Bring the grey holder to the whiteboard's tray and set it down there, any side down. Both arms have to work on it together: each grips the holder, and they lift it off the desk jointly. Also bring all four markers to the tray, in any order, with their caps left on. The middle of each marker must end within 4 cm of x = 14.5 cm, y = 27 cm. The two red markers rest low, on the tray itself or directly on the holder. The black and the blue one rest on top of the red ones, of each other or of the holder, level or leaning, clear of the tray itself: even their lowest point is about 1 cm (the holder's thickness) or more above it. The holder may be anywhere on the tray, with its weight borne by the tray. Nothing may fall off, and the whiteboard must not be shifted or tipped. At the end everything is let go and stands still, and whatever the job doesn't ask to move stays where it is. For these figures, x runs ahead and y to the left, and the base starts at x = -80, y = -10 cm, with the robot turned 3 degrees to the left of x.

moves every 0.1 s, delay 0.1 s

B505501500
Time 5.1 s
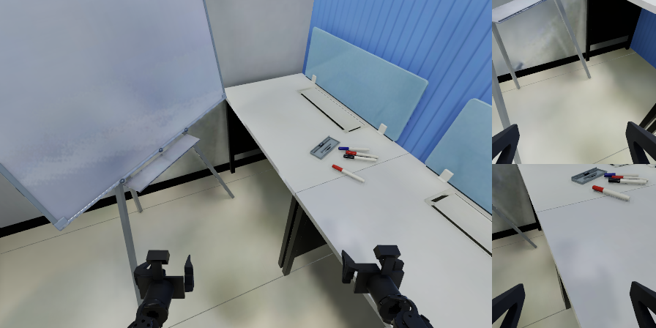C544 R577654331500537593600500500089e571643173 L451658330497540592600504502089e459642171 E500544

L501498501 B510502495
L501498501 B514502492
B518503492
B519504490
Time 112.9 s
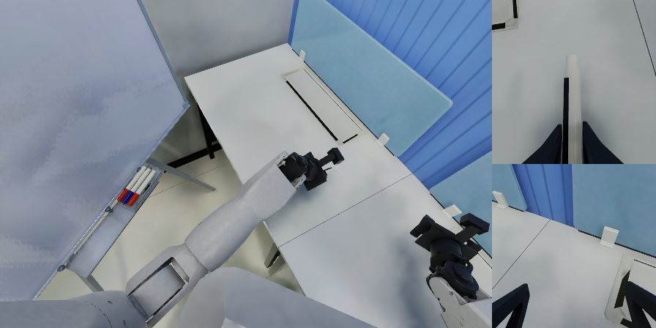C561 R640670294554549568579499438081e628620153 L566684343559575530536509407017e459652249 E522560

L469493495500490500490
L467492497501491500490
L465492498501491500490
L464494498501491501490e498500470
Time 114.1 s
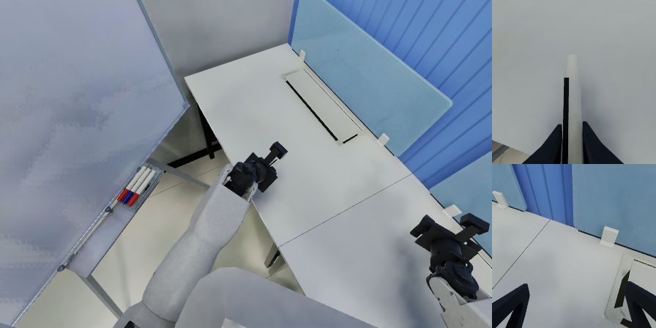C561 R640670294554549568579499438081e628620153 L522677344539575553568515428017e451652220 E522560

L469495494501494500490
L467495495501495501490
L463495497501494501490
L464495496501494501490e503495480
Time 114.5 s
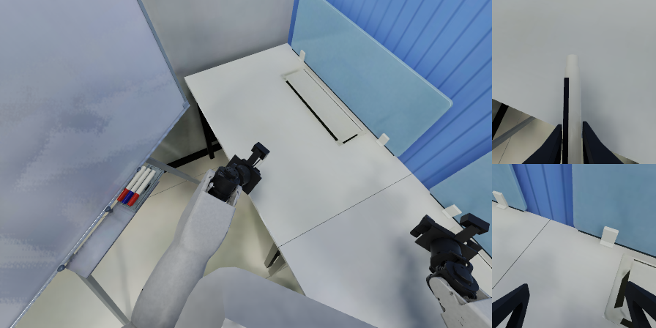C561 R640670294554549568579499438081e628620153 L509675343534575557574516434017e451651212 E522560

L465496495501495501490e505495479
L467497494501495501490
L469496493501496500490
L467496494501496501490
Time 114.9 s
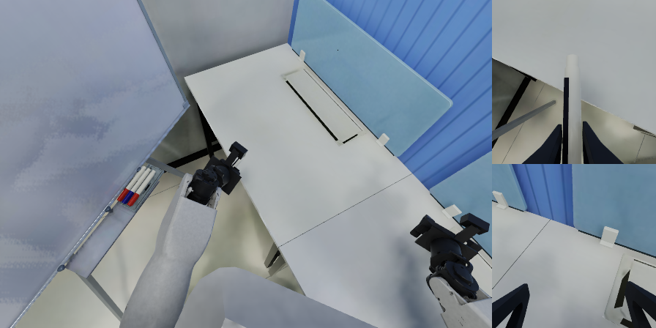C561 R640670294554549568579499438081e628620153 L494673342528574561578519441017e450649205 E522560

L464496495502496502490
L465497494502497502490e497494484
L466497493501497501490e498494485
L465498494501497502490
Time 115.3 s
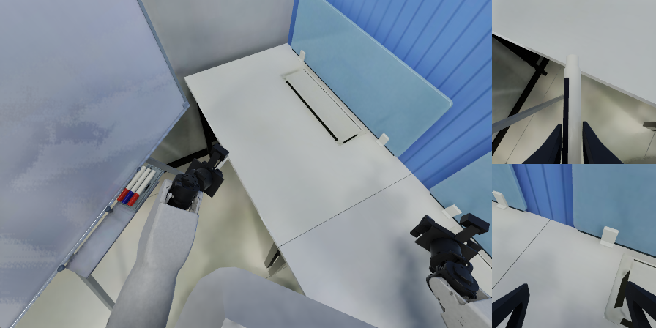C561 R640670294554549568579499438081e628620153 L482672341524573564580522445017e447648201 E522560

L468498494502498502490
L467498493502498502490
L465498492
L465498492501499502490
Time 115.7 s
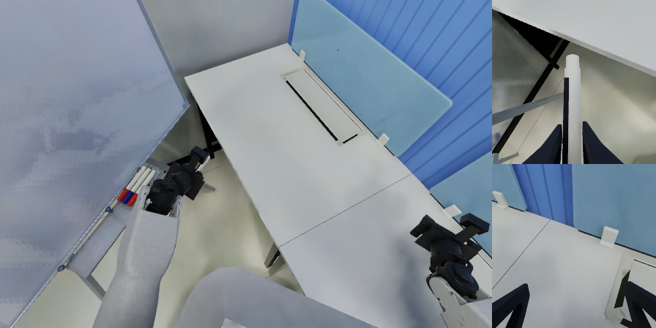C561 R640670294554549568579499438081e628620153 L465672339518572567582526450017e444645195 E522560

L465498493501499502490
L465498493502499503490
L466499493
L466499492501499502490
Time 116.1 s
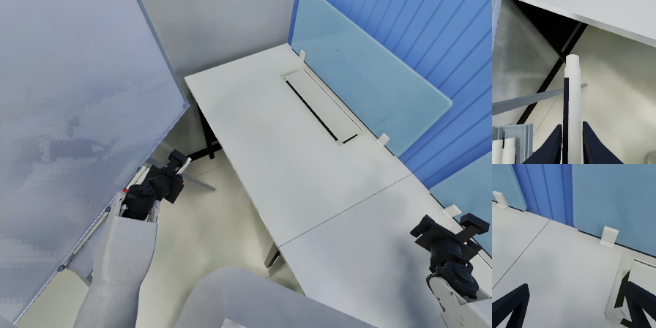C561 R640670294554549568579499438081e628620153 L453671337515571568583529452017e440643192 E522560

L465499492501499503490
L466500492502499503490
L468500493
L479501495
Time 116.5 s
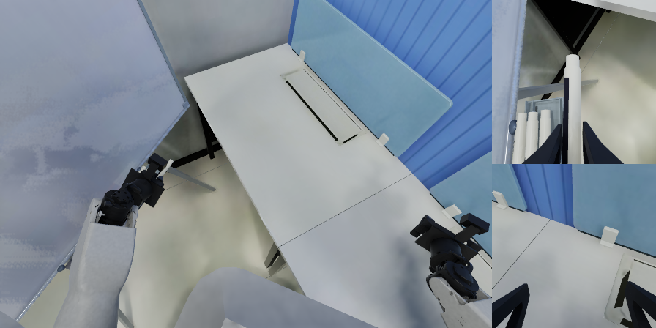C561 R640670294554549568579499438081e628620153 L437670335511570571582533454017e435640188 E522560

L484501496500500501490
L484500497
L484500496501500501490
L484500496
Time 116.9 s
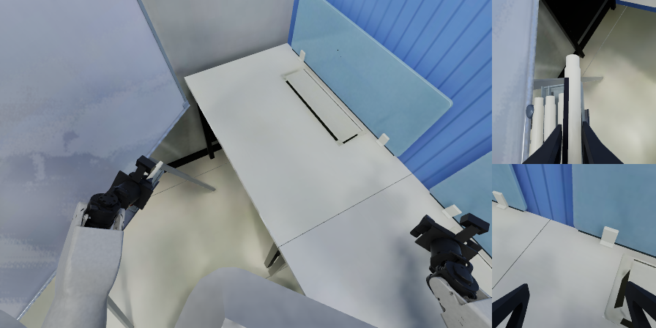C561 R640670294554549568579499438081e628620153 L430670334510569571582535455017e433639186 E522560

L491501497
L493500498
L493499499500500501490e493495498
L491499498
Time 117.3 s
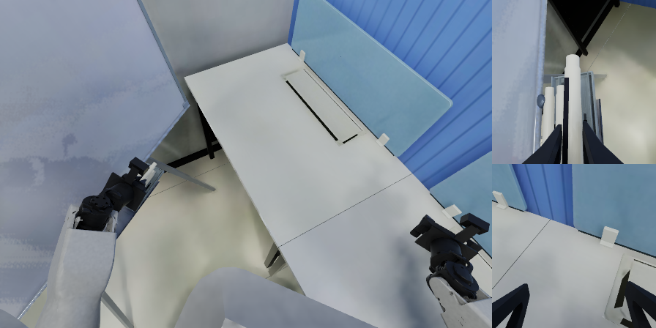C561 R640670294554549568579499438081e628620153 L426670333509569572582536456017e432638185 E522560

L492501498
L491500498
L494500498
L497499499
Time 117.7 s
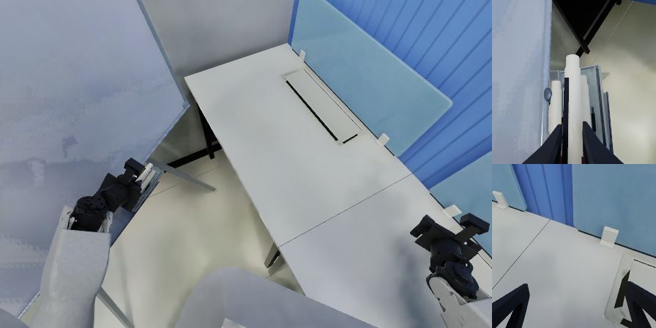C561 R640670294554549568579499438081e628620153 L423670332508569571582536456017e430637185 E522560

hold
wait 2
L495503502501500500490
L491506504
L488508505501499501490
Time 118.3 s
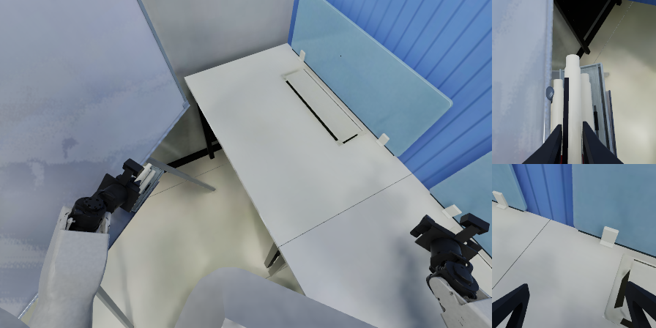C561 R640670294554549568579499438081e628620153 L422671332508569572582536455017e429637185 E522560

L489507506
L492504506
L493504505
L494504504
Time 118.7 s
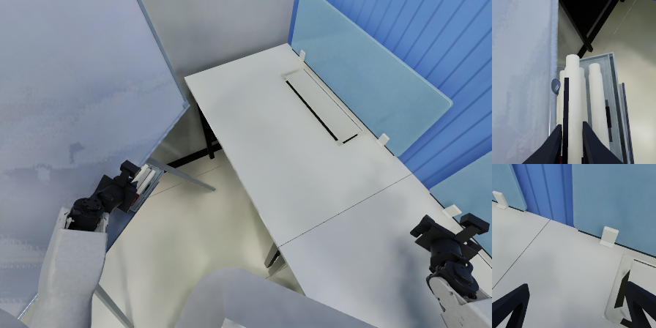C561 R640670294554549568579499438081e628620153 L418675333507569572582537456017e429638186 E522560

L496503504
L496503503
L496503503
L497502503
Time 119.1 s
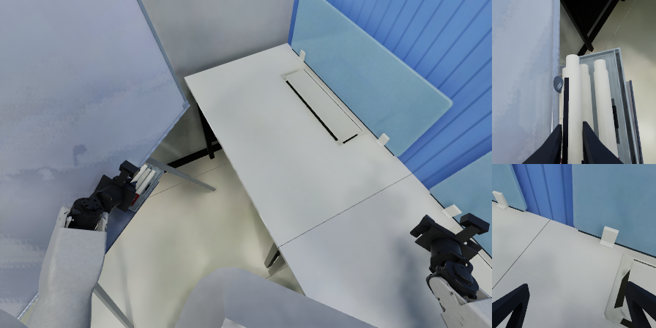C561 R640670294554549568579499438081e628620153 L416677334507569572582537456017e428638187 E522560

L498501502
L499499502
L499499501500500500514
L500498501500500500506
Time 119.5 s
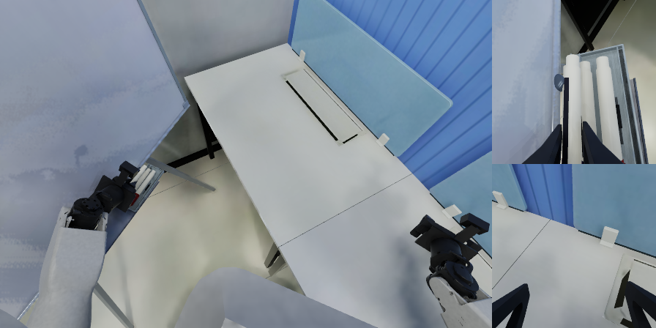C561 R640670294554549568579499438081e628620153 L416678335507569572582537456018e428638188 E522560

L500498501501499500505
L500498501
hold
hold
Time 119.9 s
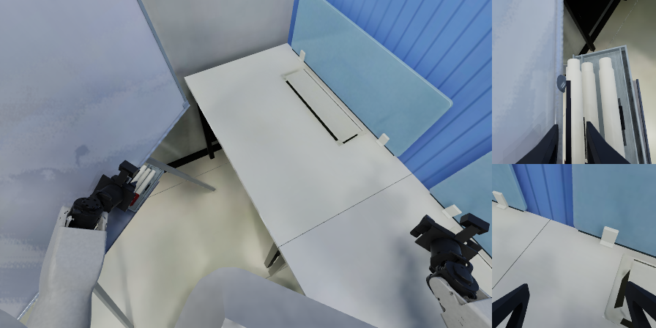C561 R640670294554549568579499438081e628620153 L415677335507569572582538457023e428638188 E522560

hold
hold
hold
hold
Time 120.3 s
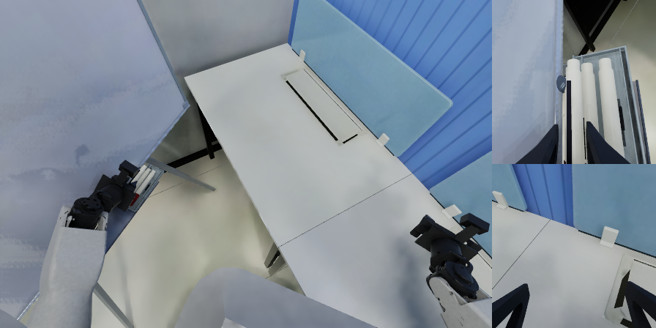C561 R640670294554549568579499438081e628620153 L415677335507569572582538457023e428638188 E522560

hold
L502493499
L504487498
L509480493499501499537
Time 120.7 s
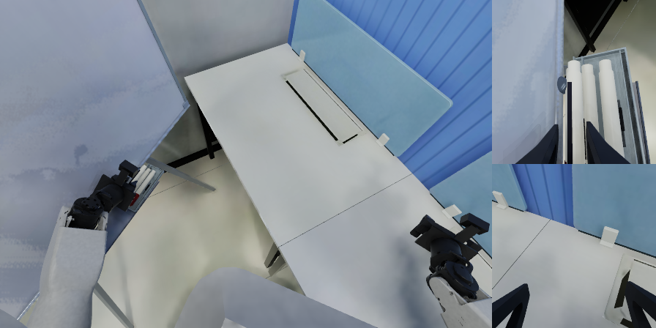C561 R640670294554549568579499438081e628620153 L416676335507568573582538457023e428638188 E522560

L512477488499501499537
L515482480498501497524
L516489476498500496505
L511496481498500497500
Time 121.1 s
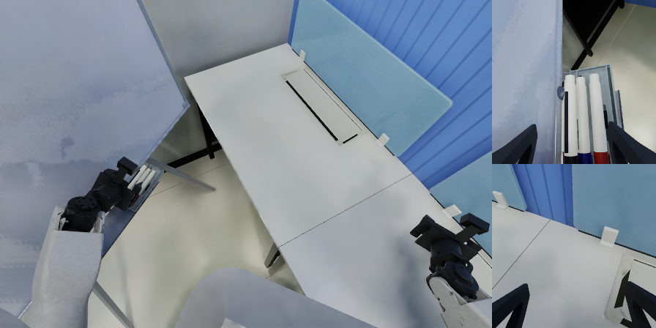C561 R640670294554549568579499438081e628620153 L420668333508568573582537456059e429637185 E522560

L509498484498500498500
L509498486498500498500
L509497486498500497500
L508498487498500497500
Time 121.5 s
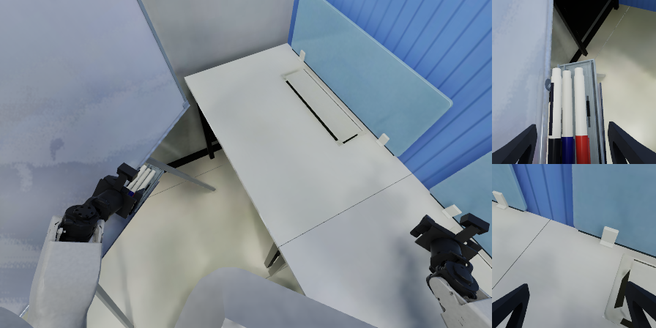C561 R640670294554549568579499438081e628620153 L423666327510568572583534456059e431635179 E522560

L506501490
L505500492
L505499492499501499500
L505498492
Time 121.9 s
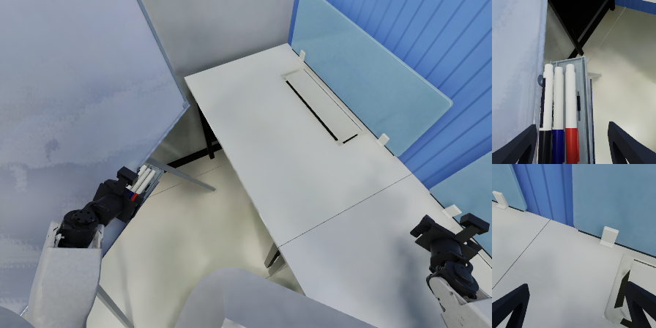C561 R640670294554549568579499438081e628620153 L425666323511569572584532456059e433633176 E522560

L506499491499500498500
L505499493
L504499495
L502500498
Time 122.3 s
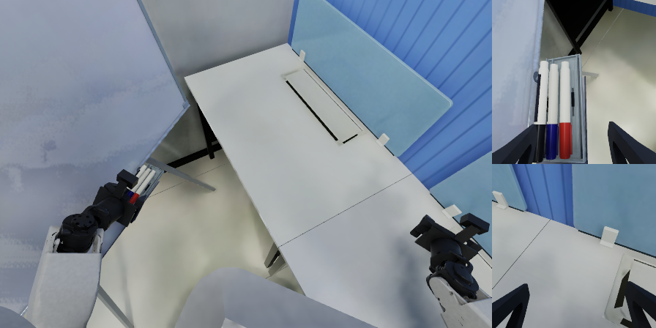C561 R640670294554549568579499438081e628620153 L426665321512569571585530456059e434632174 E522560

L502499499
L502500499
L502500499
L502500499
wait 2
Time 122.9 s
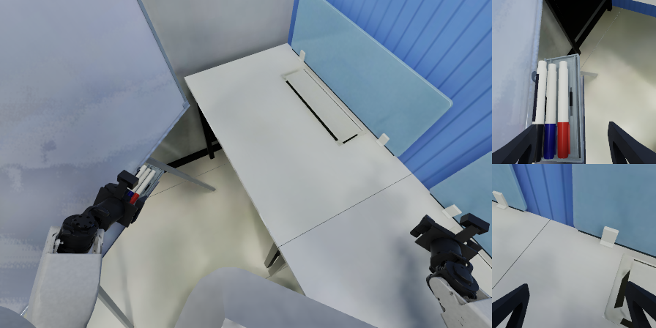C561 R640670294554549568579499438081e628620153 L426666320512569571585530456059e435632174 E522560

hold
hold
hold
hold
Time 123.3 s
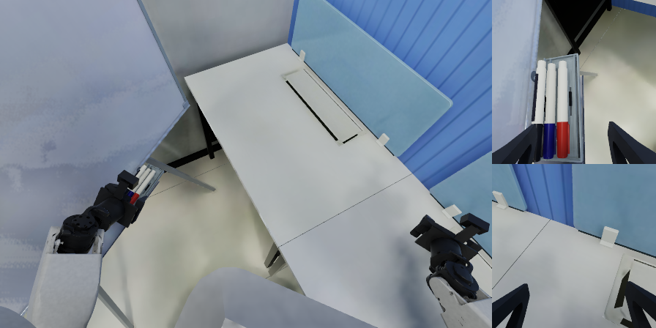C561 R640670294554549568579499438081e628620153 L426666320513569571585530456059e434632174 E522560

hold
hold
hold
hold
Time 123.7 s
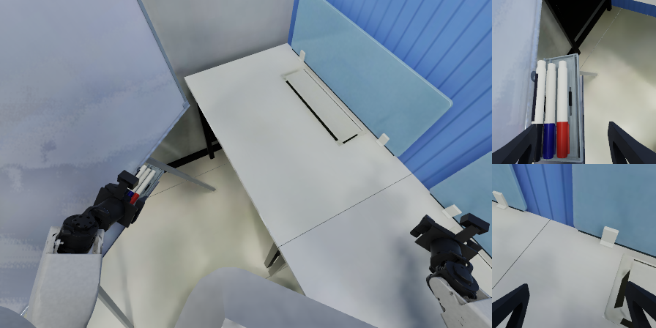C561 R640670294554549568579499438081e628620153 L426666320513569571585530456059e434632174 E522560

hold
hold
hold
hold
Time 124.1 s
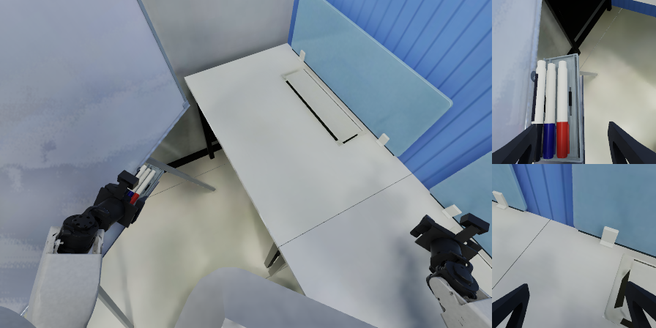C561 R640670294554549568579499438081e628620153 L426666320513569571585530456059e434632174 E522560

done
